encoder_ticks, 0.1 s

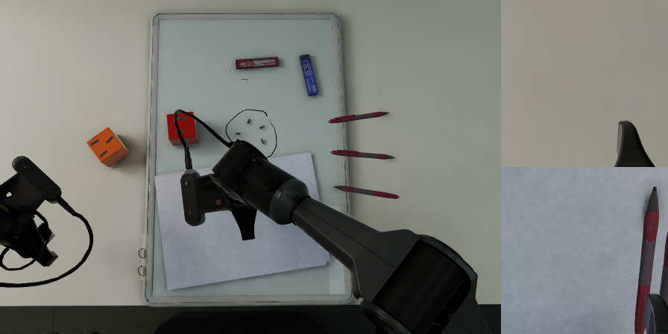R joints 49 121 -82 -2 57 -48, 267 -15 87, 0 -1 -100, 99 10 0, 9. L joints 9 85 -40 -5 50 54, 223 324 124, -1 -1 -100, -69 -73 1, 40. Camera 164 -17 865, 19 -2 -98, -4 -100 1
2603,3420,1116,2028,2696,1500,9,2155,3011,1591,1991,2615,2665,40

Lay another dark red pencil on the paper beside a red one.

2600,3424,1116,2023,2682,1492,0,2155,3011,1591,1991,2615,2665,40
